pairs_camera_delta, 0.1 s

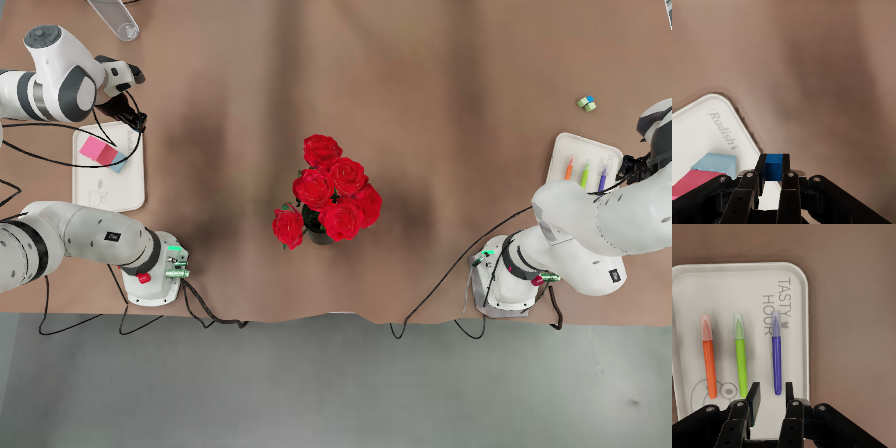R 840 -133 1069, 0 23 97, 94 33 -7, 29. L -566 -278 1050, 0 25 97, 95 32 -8, 19. Camera 1122, 0 -23 -97

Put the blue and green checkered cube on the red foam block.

R: position x=+0 y=+0 z=+0 grip=+1 | L: position x=-43 y=+10 z=-15 rotation rx=+1.1 ry=+0.4 rz=+2.5 grip=-19
